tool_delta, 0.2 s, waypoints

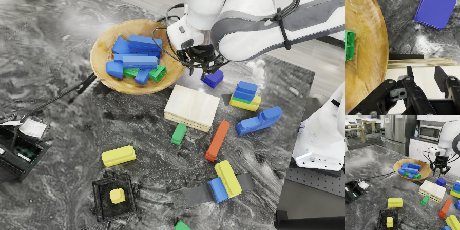R 84 569 438, 3 100 2, 92 -2 -39, 37. Camera 697, 1 89 45, 100 -1 0

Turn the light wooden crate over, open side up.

R499511533502497497501
